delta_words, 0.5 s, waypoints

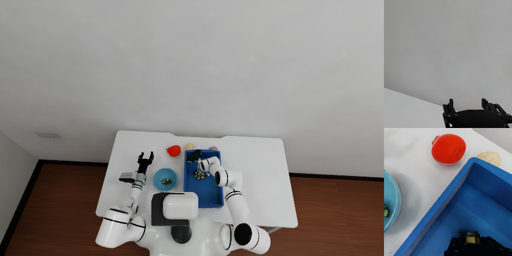R 49 1377 547, -14 96 26, 80 -4 60, 26. L -264 1263 610, 15 6 99, 92 -36 -12, 62. Camera 1417, 1 84 54, 100 -1 0

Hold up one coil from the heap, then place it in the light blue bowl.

R right 2 up 1 away 2 tipaway 0 close 26
